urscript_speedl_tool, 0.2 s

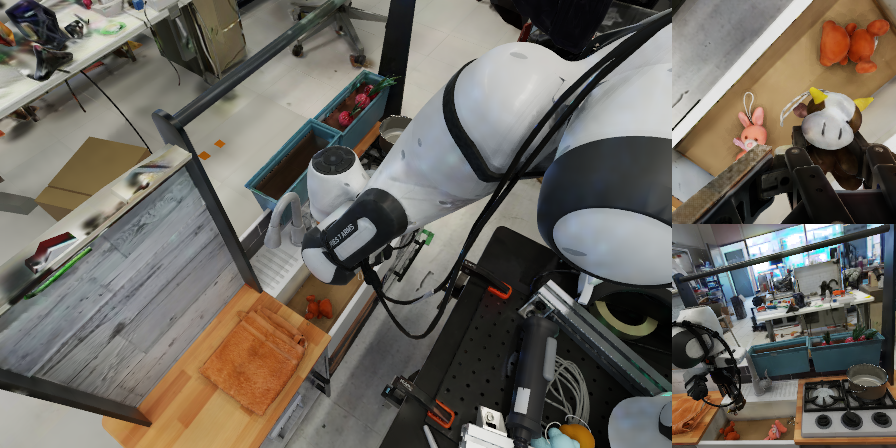R -5 775 402, 0 100 1, -98 0 -21, 33. Camera 841, 0 84 54, 100 0 0

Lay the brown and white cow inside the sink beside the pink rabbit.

speedl(in_tool([-0.041, -0.045, 0.126, -0.02, -0.05, 0.04]), a=5)
rq_move(255)
